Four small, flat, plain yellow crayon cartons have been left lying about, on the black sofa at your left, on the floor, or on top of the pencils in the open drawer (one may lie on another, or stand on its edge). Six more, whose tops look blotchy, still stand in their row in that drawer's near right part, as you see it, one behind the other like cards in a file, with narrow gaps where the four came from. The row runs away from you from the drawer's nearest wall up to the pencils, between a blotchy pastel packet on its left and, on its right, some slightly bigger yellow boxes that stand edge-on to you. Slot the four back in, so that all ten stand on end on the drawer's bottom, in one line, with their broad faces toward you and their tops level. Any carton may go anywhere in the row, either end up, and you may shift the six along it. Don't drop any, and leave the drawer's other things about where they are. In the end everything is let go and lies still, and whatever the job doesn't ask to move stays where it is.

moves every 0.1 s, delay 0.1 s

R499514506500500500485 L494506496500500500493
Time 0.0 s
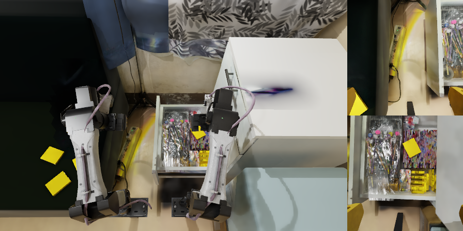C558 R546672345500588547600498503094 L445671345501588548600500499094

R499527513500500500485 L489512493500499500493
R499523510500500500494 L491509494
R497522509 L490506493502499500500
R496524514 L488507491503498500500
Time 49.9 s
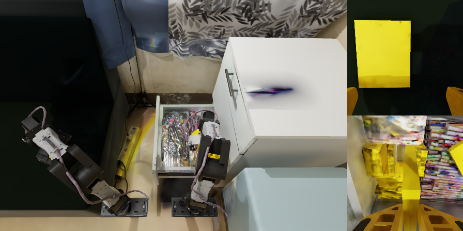C558 R556745352512599505494496600012 L374718331473596510533500595090

R511515491496504497490 L483497495500502503500
R509515490496503497490 L485498496
R509514490496504497490 L486498497
R508514488495503497490 L486498497
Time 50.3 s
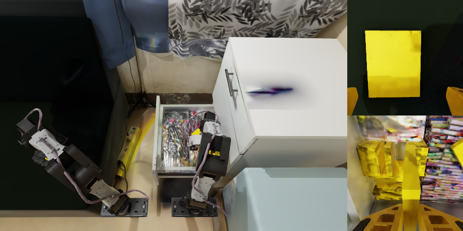C558 R558747353513599504496496600012 L371719329472595509533501594090

R508515487495503497490 L486497496
R508514488496503497490 L487497497
R507511487496503497490 L490496499
R505509485495503498490 L492496500
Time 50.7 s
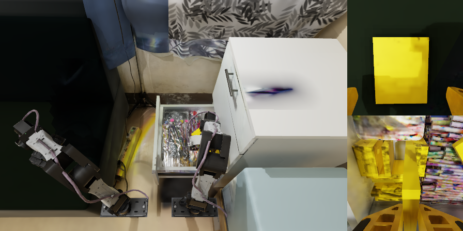C558 R559749353514599504497497600012 L369719328471595508533501594090

R505509485495503498490 L494496501
R504509485495503498490 L494497500
R504508486495502498490 L494497500
R503506488496502498490 L494497500
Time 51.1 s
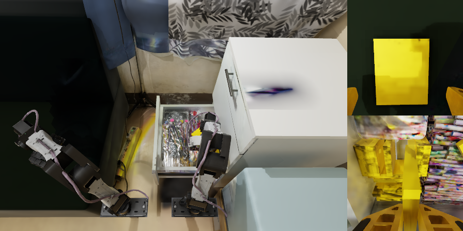C558 R559750351514599501498499600012 L368719328471595509533501594090

R503504492 L496497500
R502502496 L497498501
R501501498
hold
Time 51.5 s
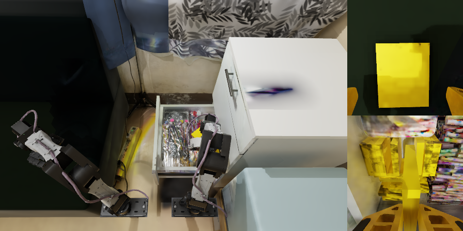C558 R560751350516599499499501600012 L367718328470595510534501594090

hold
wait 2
R501505499 L498508501500499500500
R502511499 L495516502
R504515498 L498516500
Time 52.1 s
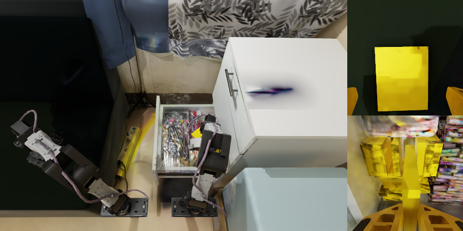C558 R560753349516599499500501600012 L365719329468594511534500594090

R504516498 L504514497498498497500
R503509499 L507510495498498497500
R501504500 L506509496498499498500
L507509496498499498500
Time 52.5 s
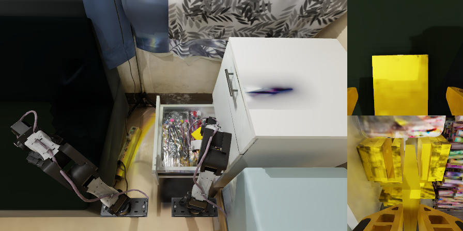C558 R561757348516599498501502600012 L364720330468594511534500594090

L507509495498499497500
L505514496
R501500502 L502518498
R500505501 L500519499
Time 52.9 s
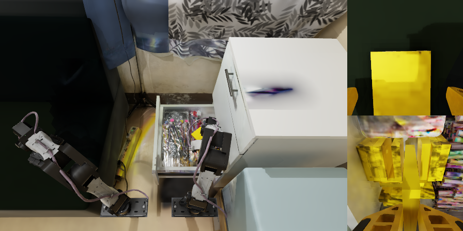C558 R561757348516599499500501600012 L365723329469594511534501594090

R500510501 L500516499
R499515499 L501509499
R499518498 L501505499
R499519498 L501503499500499500460
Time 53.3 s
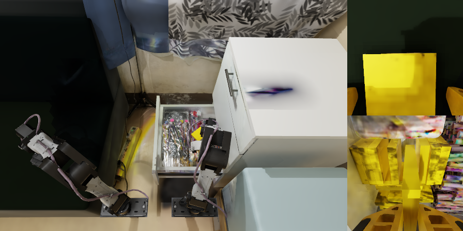C558 R562761349516599500500501600012 L365726329470595510534501594090

R499520499 L501503499500499500460
R499524498 L501502499500499500478
R499528498 L501502499500499500489
R499527497 L501502499500499500489
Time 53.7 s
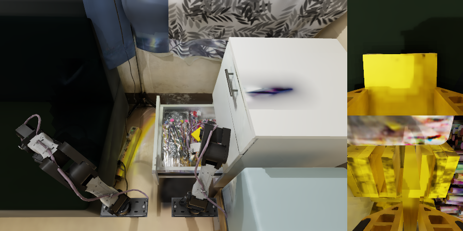C558 R562769349516599500499500600012 L365726329470595510534501594059

R499524497 L501502499500499500489
R500509498501500500490 L501487500501499501490
R501497499503500500490 L500472501502499503490
R501492500503500500490 L500467502503500504490
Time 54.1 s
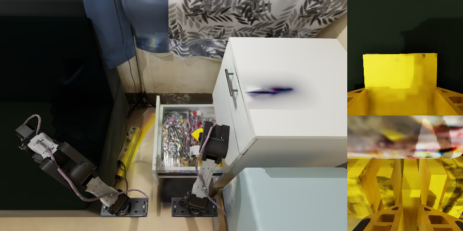C558 R561775347516599499500501600012 L365726329470595510533501594059

R502490498504499500490 L506463512504500505490
R502489496505499499490 L512461522504500506490
R501490494504499499490 L520461531504500506490
R501491495504500500490 L524463536504500507490
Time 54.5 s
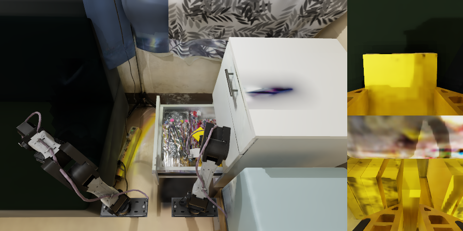C558 R562775343516599499499501600012 L371723332472596510534500594059

R501491499504500500490 L516467526504499507490
R501491503503500500490 L517471524503498506490
R500491505 L521474525502498505490
R500492506503499500490 L517475522502498505490
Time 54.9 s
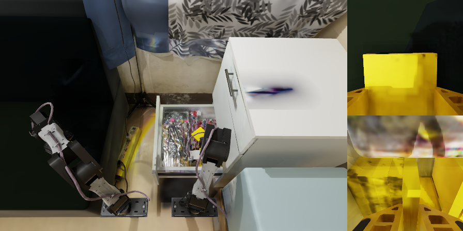C558 R562775342516599500500500600012 L379721340473596509534501594059

R500496506502500500490 L519476524503498505490
R499500504500500501490 L521478525502498505490
R499501504 L517479521502498505490
R499500504 L520481524502498505490
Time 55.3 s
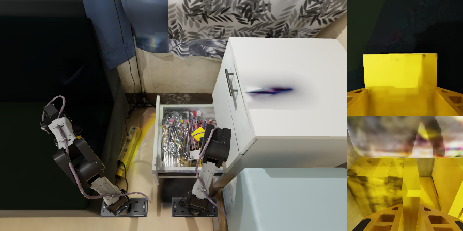C558 R562775342516599500499500600012 L388720348473596509535501594059

R499500504 L522483524501498504490
R499500504 L518485521501498504490
R499500504 L520486523502498504490
R499500504 L523488523501498503490
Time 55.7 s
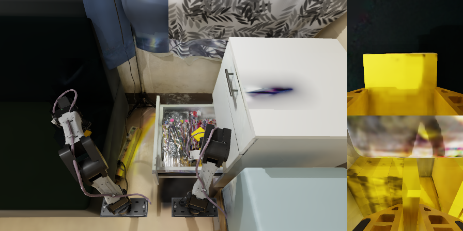C558 R562775342516599500499500600012 L395719354472596510534500594059

R499500504 L519488520500498503490
R500500504 L521487523501498504490
R499501503 L524487524501498504490
R499501502 L521487521501498504490
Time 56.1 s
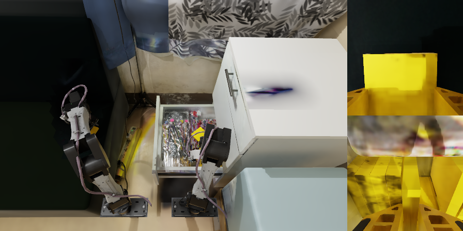C558 R562775343516599500499500600012 L404718360472596508534502594059

L524487522501498504490
L525487522501498504490
L521488520502498504490
R499500500500500500514 L525489520502498504490
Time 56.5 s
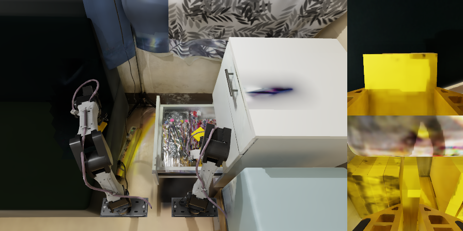C558 R562775343516599500499500600012 L414718367472596509535501594059

R499500500500500500511 L528489520501498504490
R500500500500500500508 L524489518502498504490
R501491503 L527489519502499503490
R501481505502500500500 L529489517502498503490
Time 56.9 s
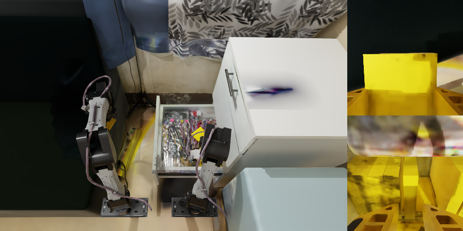C558 R562775342516599499499502600023 L423717371472596508534502594059

R502480508504500499500 L524490516502498504490
R504468515507500498500 L529491515502501501490
R505460517507500498500 L531492514502503499490
R504466516507500498500 L524491512502503499490
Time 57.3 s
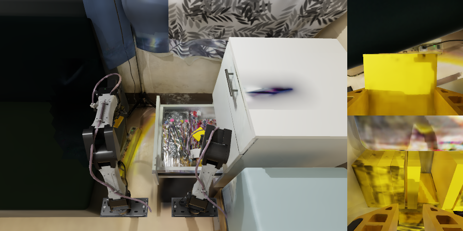C558 R562768343516599498499503600023 L433717375472596508535502594059

R491470512507500498500 L523492510502506496490
R476475502504499499500 L521493508501509493490
R476478499503499499500 L519493508501509494490
R473479499508498499500 L522493508501512492490
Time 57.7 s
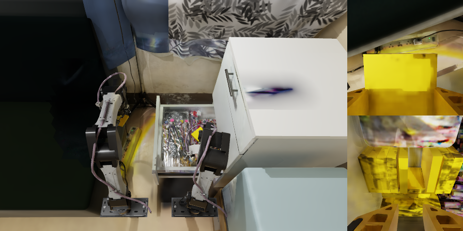C558 R557760346516599503497498600023 L439718377478597510539499592059

R469480496511496498500 L524494507500513491490
R470481496511495498500 L522494506500513492490
R470480500514494497529 L525495506500515491490
R469479500516493497529 L527495505501516490490
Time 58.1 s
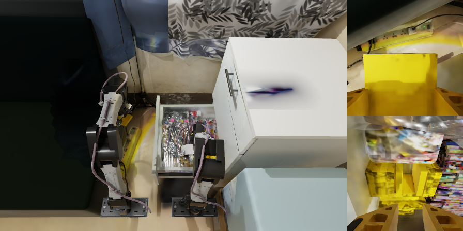C558 R547755346516598514490487599037 L444718377487599511546496588059

R478484497512495497513 L522494505501514492490
R479483498513495497500 L524495502500514491490
R476482499515494496500 L526496501500516489490
R481486497512495496500 L523496502500514491490
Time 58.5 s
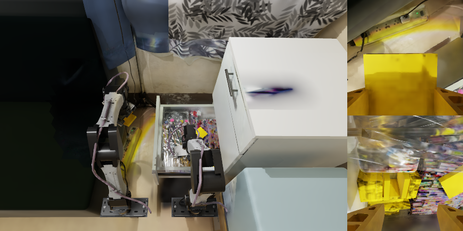C558 R536749346515594530479474594051 L449719378497599512555492583059

R481484498513495496500 L525497500500515490490
R478483498515495495500 L527498499500516490490
R483485498512496496500 L523498498500513492490
R483483499514496496500 L524500495499514491490
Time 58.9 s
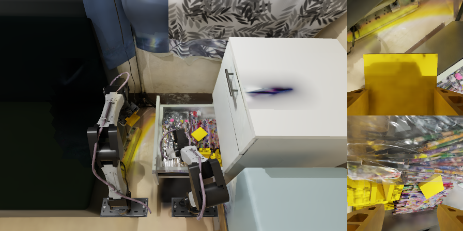C558 R527744347513589543470462587051 L454719378507599512562486577059

R479481499516495495500 L525502493499515489490
R483484498514496496500 L522502493499513491490
R483482500515497496500 L524501492499515490490
R481480499517496495500 L526500491500516489490
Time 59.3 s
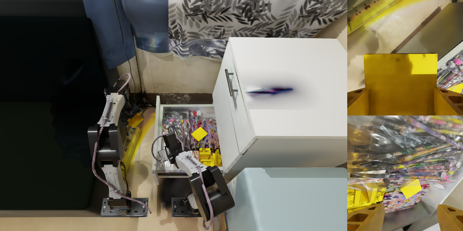C558 R518739347511582556462451579051 L459720376516598509568482571059

R485483499514497496500 L523499492500514490490
R485481499515497496500 L524499491500514489490
R481479500517496495500 L525499491501516488490
R485482499515496496500 L522498492501514490490
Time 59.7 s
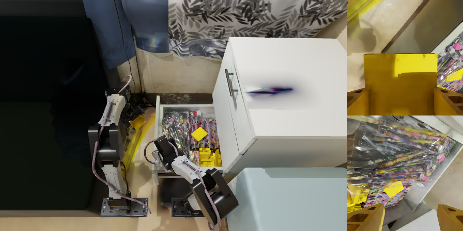C558 R508733348506572569454441566051 L464722374526596505573476564059

R486480499516497496500 L523498491501514490490
R483478499517496495500 L525498489501515488490
R487482499514496495500 L522498490501514490490
R487481499514497494500 L523498489501514489490
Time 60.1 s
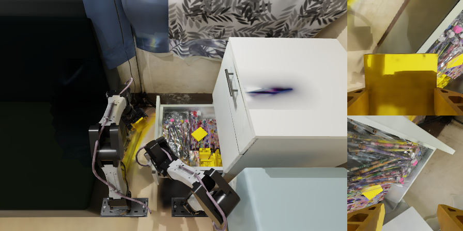C558 R499727348500561579449432553051 L468724371535594502577470557059

R484479500515496494500 L523498487501514489490
R482480500515496494500 L522499486501514489490
R486483501511498494500 L522498487502512491490
R490486502507500494500 L521496488502510492490
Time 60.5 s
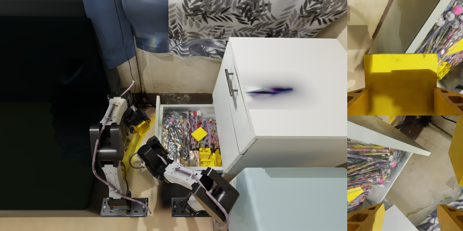C558 R491723348496551586444428541051 L472726367542590496579465551059

R489483505507501497500 L520495489503508494490
R489482506506501498500 L517491492505507494490
R491485504506501498500 L515489494505506495490
R493486504505501499500 L513485496506505495490
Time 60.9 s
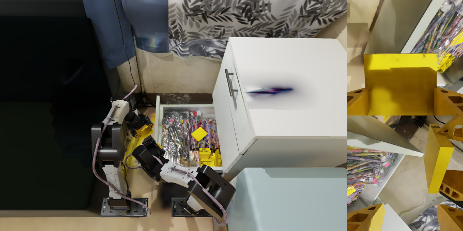C558 R487720348496549587442428538051 L475729364545589492580464548059

R494487503505501499500 L513485497506505496490
R494486504505501499500 L513485496506505496490
R493487504505501499500 L513486496506505496490
R494487504504502499500 L512486497505505496490
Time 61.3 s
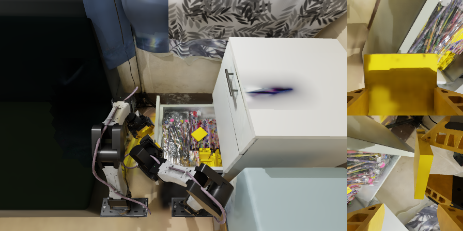C558 R485719349495547588441428536051 L477729362546588492580462547059

R497489503504502499500 L510486498505504496490
R499490502504502500500 L509485500505504496490
R501492502503502500500 L509485500505504497490
R501492502503502500500 L509485501506504497490
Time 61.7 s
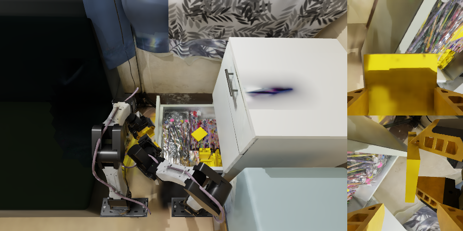C558 R484718349496547588441428536051 L477729362547588492580462547059

R501492502503502500500 L508485501506504497490
R501492502503502500500 L507487501505503497490
R501493501503501500500 L504492501503502498490
R501495501 L502497500
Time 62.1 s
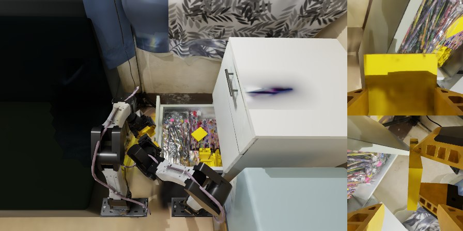C558 R484717349497546589441428535051 L479726362549587494580458543059

R500496501
R500497500
R500498500
R500498500
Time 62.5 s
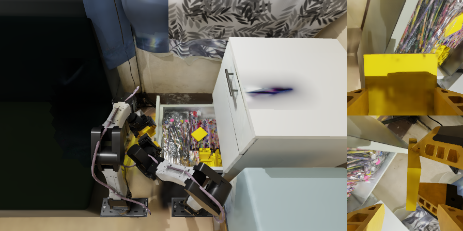C558 R484716350497545589441427535051 L480726362549587494580457542059

hold
hold
hold
hold
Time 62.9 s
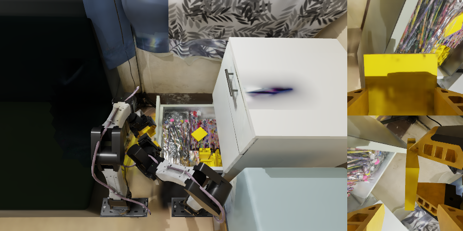C558 R484716350497544590441427534051 L480726362549587494580457542059

hold
hold
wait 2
R500505503
R499509507499499501500
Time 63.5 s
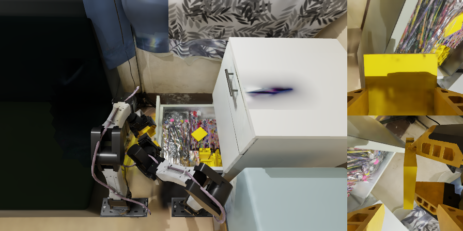C558 R483715350496543590442426533051 L480726362549587494580457542059

R499515513
R500524517496499497500
R501525512495499495500
R500520505495498496500
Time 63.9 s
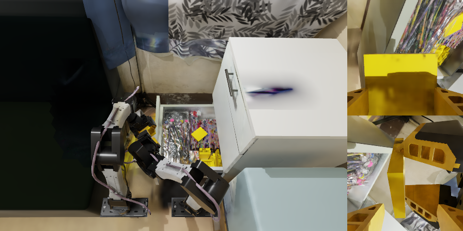C558 R483717354496542590443425533051 L480726362549587494580457542059

R499512502497498498500
R500510501497499498500
R501511501497499498500
R501511501497500498500
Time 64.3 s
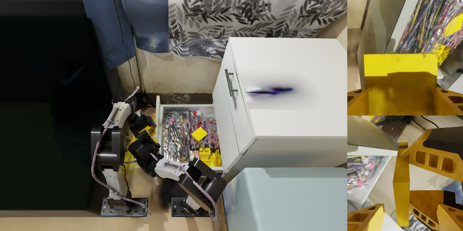C558 R482717355495543590443425532051 L480726362549587494580457542059

R501510501497500498500
R501506500
R501503500499500499460
R500501500500500500460
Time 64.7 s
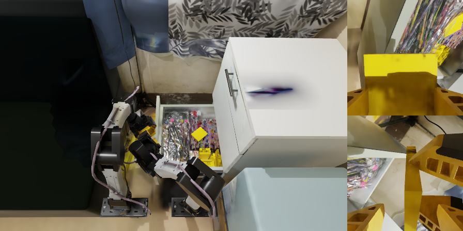C558 R482720355495545589441426534030 L480726362549587494580457542059

R500500500500500500470
R501501500500500500487
R501501500500500499488
R501501500500500499489
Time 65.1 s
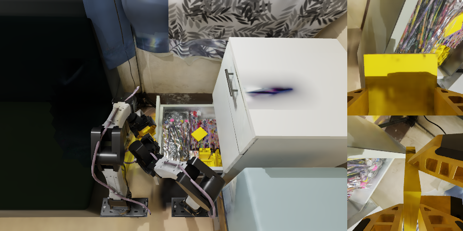C558 R482720355495545589442426534012 L480726362549587494580457542059

R501501500500500499489
L500500501500500500532
L500500501500500500532
L500500501500500500519
hold
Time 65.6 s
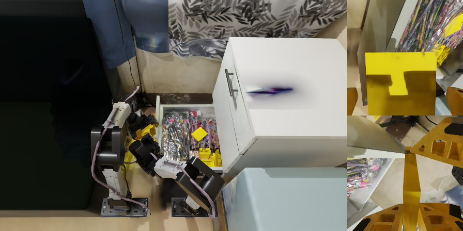C558 R483720355496545589441427534012 L480726362549587495580457542089

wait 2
R503498491500500501490 L495493503
R506497483501500502490 L491486505502500500500
R521497484500501502490 L488481505
R532494489500503503490 L484481502
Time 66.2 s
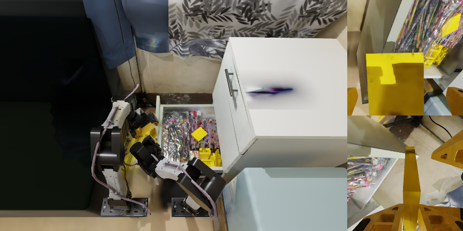C558 R485722351496547588439429535012 L479722363549587495580457541090

R529493495500503503490 L485485502
R532495499495505504490 L489491502
R534497500491507506490 L493495500
R528495501492506508490 L494497499
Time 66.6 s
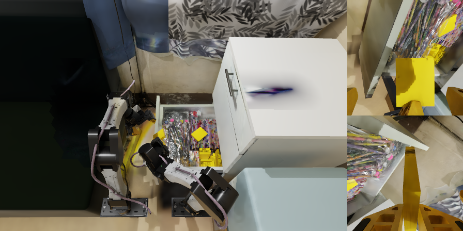C558 R499722350503552585441432544012 L477718364549587496580456541090

R524492503491507510490 L494497499
R525491505489508510490 L493497499
R528491507487510510490 L493497499500500501500
R526488510489510512490 L493497499
